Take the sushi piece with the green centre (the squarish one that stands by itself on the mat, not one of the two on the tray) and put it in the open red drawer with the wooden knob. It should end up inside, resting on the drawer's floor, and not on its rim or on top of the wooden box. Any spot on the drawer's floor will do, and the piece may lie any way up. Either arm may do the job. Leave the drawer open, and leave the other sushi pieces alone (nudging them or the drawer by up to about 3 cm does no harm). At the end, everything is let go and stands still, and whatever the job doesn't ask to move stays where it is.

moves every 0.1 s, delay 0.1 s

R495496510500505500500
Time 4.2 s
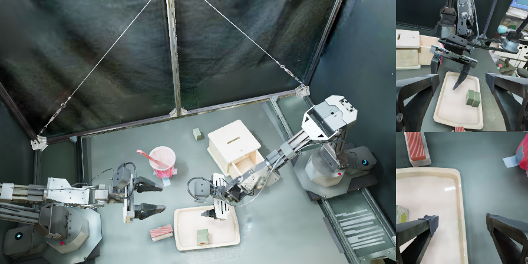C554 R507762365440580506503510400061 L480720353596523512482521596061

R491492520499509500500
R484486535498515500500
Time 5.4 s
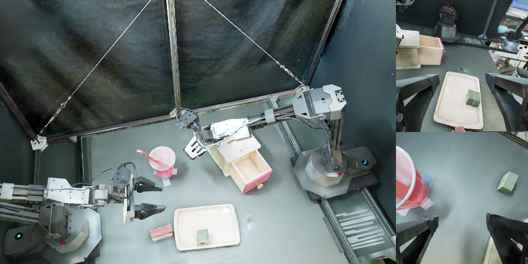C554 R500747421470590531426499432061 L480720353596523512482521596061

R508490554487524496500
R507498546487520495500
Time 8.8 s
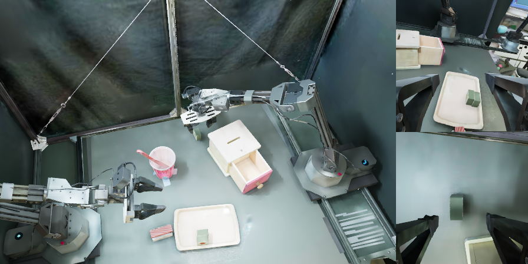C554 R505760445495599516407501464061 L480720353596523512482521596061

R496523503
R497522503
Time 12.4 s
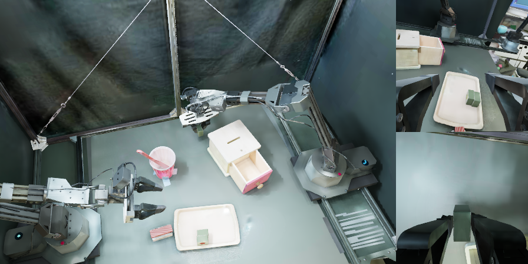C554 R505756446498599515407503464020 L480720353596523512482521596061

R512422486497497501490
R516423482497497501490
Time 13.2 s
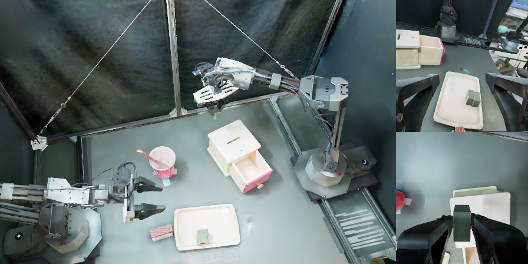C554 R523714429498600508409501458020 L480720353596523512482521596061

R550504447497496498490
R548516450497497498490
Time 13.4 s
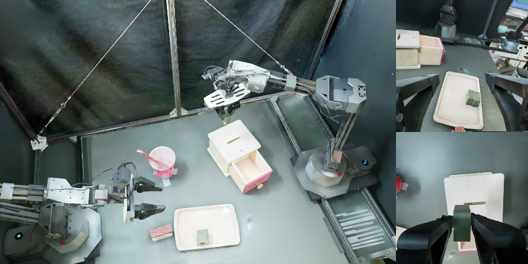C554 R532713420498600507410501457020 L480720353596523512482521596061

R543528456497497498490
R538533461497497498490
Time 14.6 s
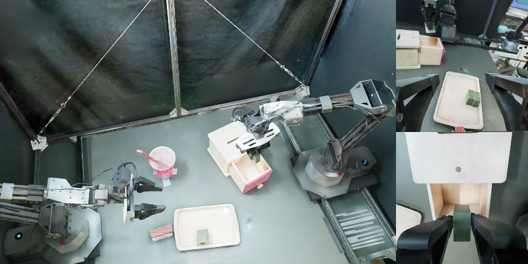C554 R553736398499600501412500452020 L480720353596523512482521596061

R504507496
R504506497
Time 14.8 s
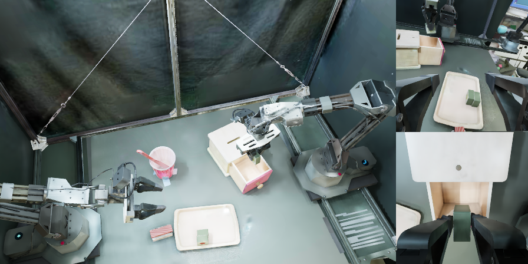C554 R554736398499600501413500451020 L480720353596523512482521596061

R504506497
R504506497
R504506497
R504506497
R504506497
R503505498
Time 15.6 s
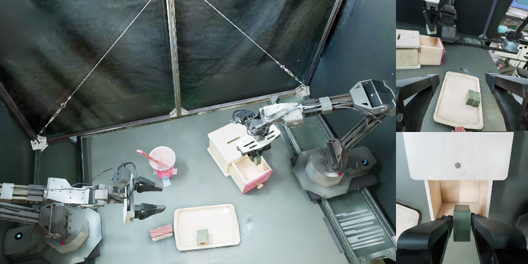C554 R554737398500600501413501451020 L480720353596523512482521596061

R501503499
R501502499
hold
R501502500
hold
R501502500
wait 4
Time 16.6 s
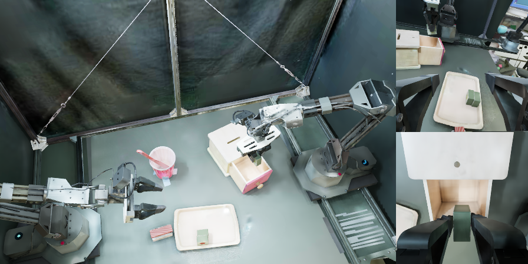C554 R555737398501600501413501451020 L480720353596523512482521596061

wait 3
R499507498
R500516497
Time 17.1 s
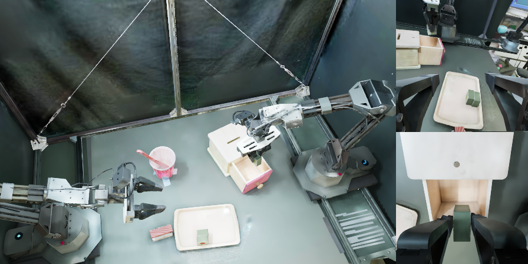C554 R555738398502600501413502451020 L480720353596523512482521596061

R499525496
R499532496
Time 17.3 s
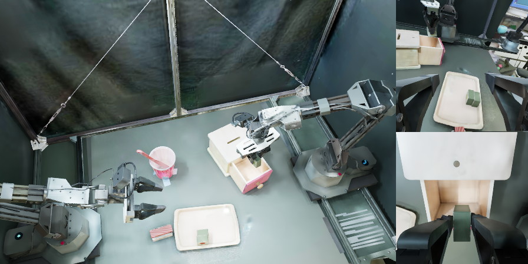C554 R555742397502600501413502451020 L480720353596523512482521596061

R499536497
R500537498
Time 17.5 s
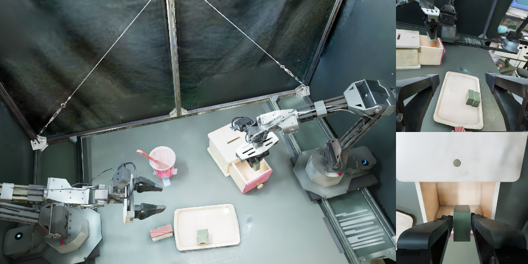C554 R555748397502600501413502451020 L480720353596523512482521596061

R500534498
R499531499
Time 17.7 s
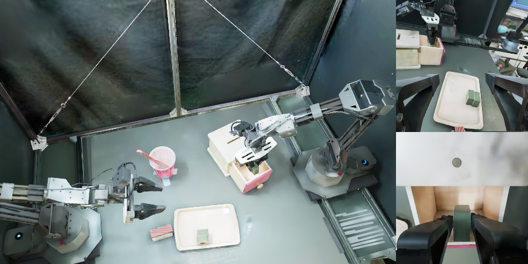C554 R555755397502600501413502451020 L480720353596523512482521596061

R499525498
R500521499
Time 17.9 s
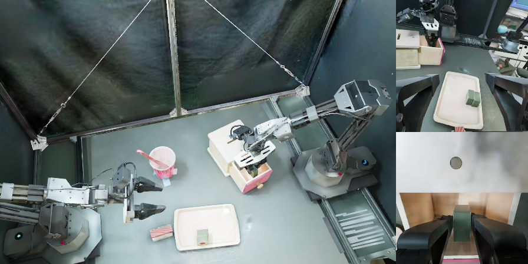C554 R555759397502600501413502451020 L480720353596523512482521596061

R500516499
R500512499
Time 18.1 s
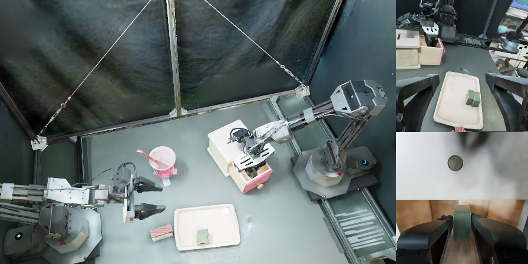C554 R555763397502600501413502451020 L480720353596523512482521596061

R500506499
R500503499
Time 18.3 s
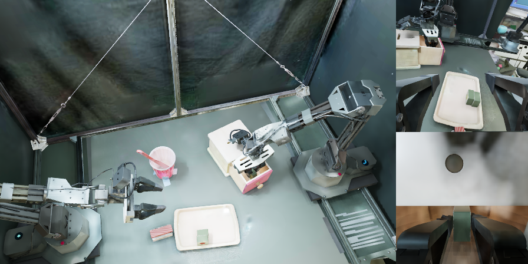C554 R555764397502600501413502451020 L480720353596523512482521596061

hold
hold
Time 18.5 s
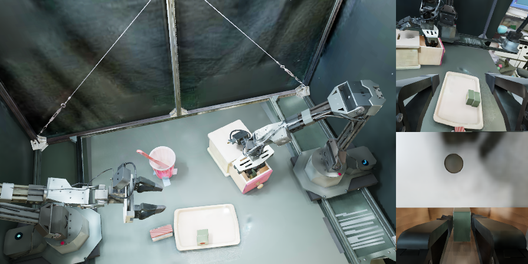C554 R555764397502600501413502451020 L480720353596523512482521596061

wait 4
R499499500499500501514
R500500500499501500509
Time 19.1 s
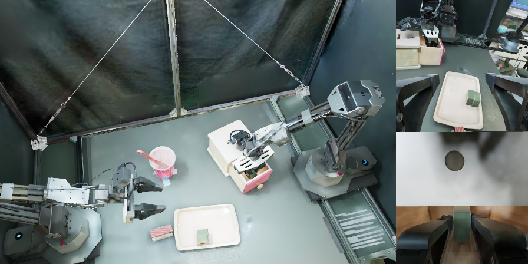C554 R555764396501600501413501451021 L480720353596523512482521596061

R500500500500500500507
hold
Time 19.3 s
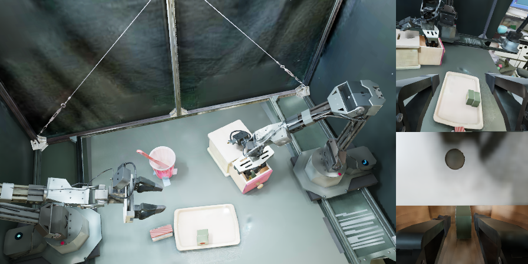C554 R555764396501600500413501451029 L480720353596523512482521596061

hold
hold
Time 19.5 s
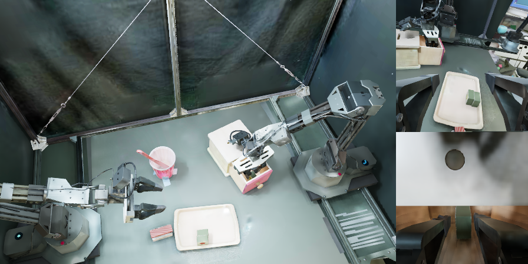C554 R555764396501600500413501451029 L480720353596523512482521596061

R500489501
R500479501
R498460500
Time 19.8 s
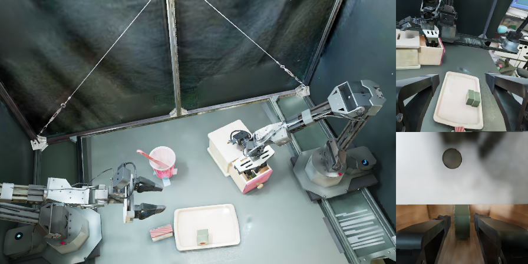C554 R556762396503600501413503451029 L480720353596523512482521596061

R495448500
R497439500
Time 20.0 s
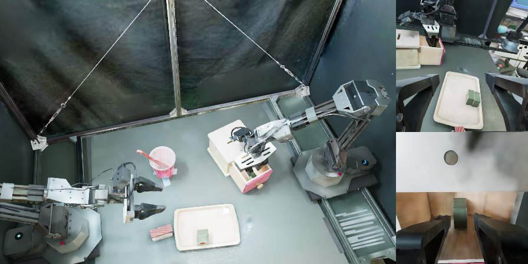C554 R556755396503600501413503451029 L480720353596523512482521596061

R499436500
R508443500
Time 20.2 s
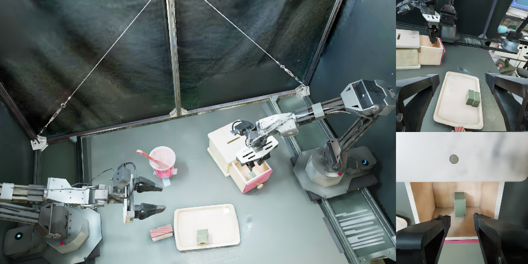C554 R556745396503600501413503451029 L480720353596523512482521596061

R517452500
R522466501
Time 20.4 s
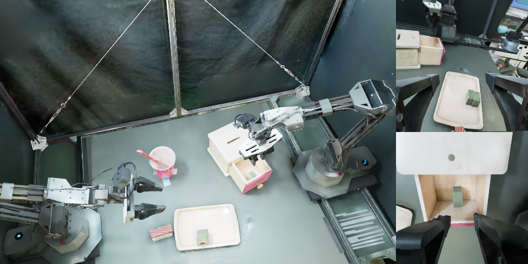C554 R559737396503600501413503451029 L480720353596523512482521596061

R523476501
R518485501
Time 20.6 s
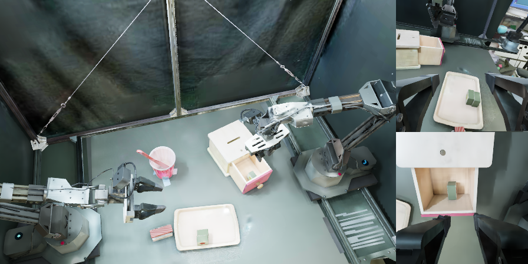C554 R563732397501600501413502451029 L480720353596523512482521596061

R516492501
R509497500
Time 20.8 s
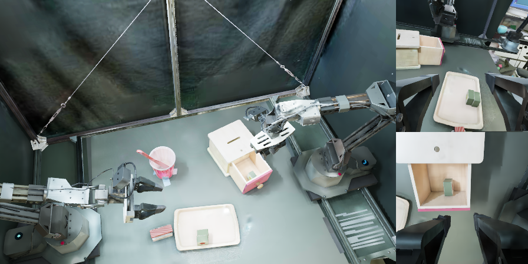C554 R565730397501600501413501451029 L480720353596523512482521596061

R504498500
hold
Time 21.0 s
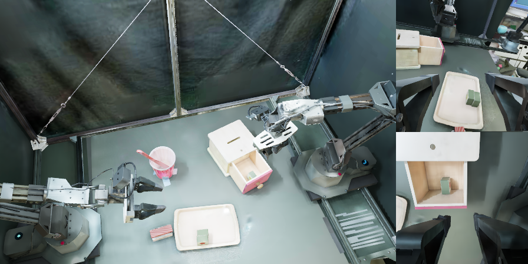C554 R566730397501600501413501451029 L480720353596523512482521596061

hold
hold
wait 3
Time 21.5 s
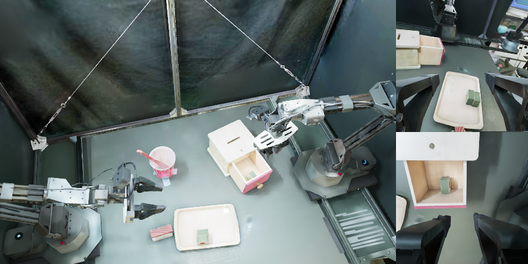C554 R567730397501600501413501451029 L480720353596523512482521596061

hold
hold
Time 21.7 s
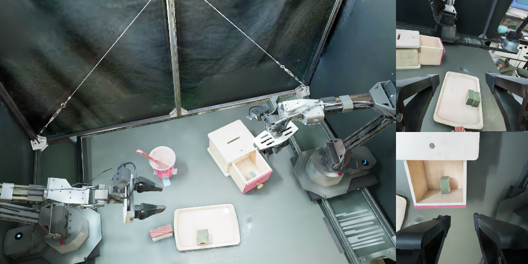C554 R567730397501600501413502451029 L480720353596523512482521596061

hold
hold
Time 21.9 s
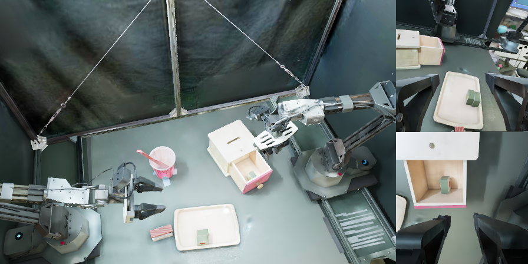C554 R567730397501600501413502451029 L480720353596523512482521596061

hold
hold
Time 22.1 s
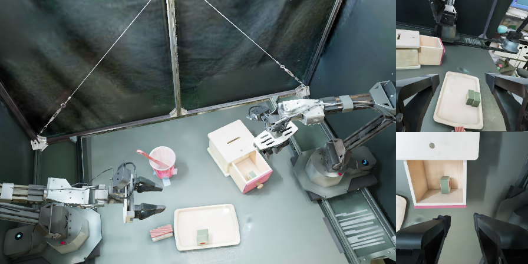C554 R567730397501600501413502451029 L480720353596523512482521596061

hold
hold
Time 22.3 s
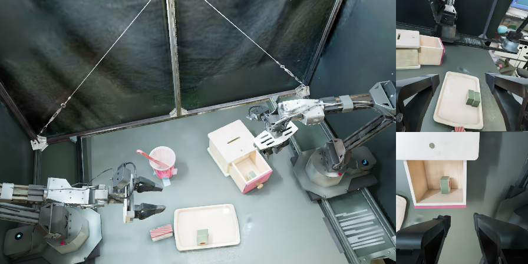C554 R567730397501600501413502451029 L480720353596523512482521596061

hold
hold
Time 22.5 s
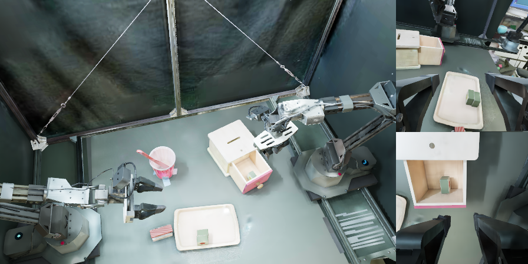C554 R567730397501600501413502451029 L480720353596523512482521596061

done
